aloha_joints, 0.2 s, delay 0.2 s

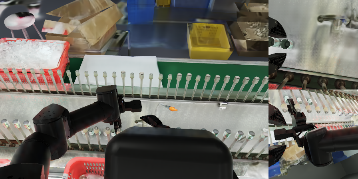R joints 6 -31 42 -143 59 30 36, 382 23 390, 72 60 -36, 52 -11 85, 44. L joints -61 20 -83 -59 3 44 -55, 521 140 112, 2 -9 -100, -99 -15 0, 35. Camera -48 37 1063, 67 3 -75, 5 -100 0
[-1.057, 0.342, -1.445, -1.037, 0.048, 0.774, -0.964, 0.33, 0.107, -0.550, 0.734, -2.500, 1.030, 0.525, 0.624, 0.42]

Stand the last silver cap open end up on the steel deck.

[-1.021, 0.568, -1.251, -1.402, 0.159, 0.955, -0.864, 0.34, 0.107, -0.550, 0.734, -2.500, 1.030, 0.525, 0.624, 0.42]
